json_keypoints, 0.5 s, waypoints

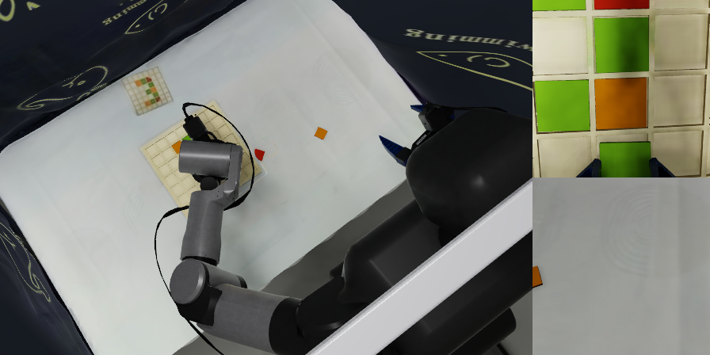R 244 -215 126, 80 13 -58, 13 -99 -4, 102. L 442 160 23, 20 -11 -97, -3 -99 11, 24. Camera 89 283 1415, 18 -14 -97, -60 -80 0
{"right": {"points": [147.0, -230.4, 195.2, 235.5, -154.3, 128.1, 251.5, -275.3, 123.2]}, "left": {"points": [418.0, 172.9, 139.6, 441.7, 137.9, 25.2, 442.9, 181.4, 20.5]}}

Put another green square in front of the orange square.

{"left": {"points": [423.3, 175.9, 136.5, 446.9, 142.0, 22.0, 448.1, 182.9, 17.6]}}
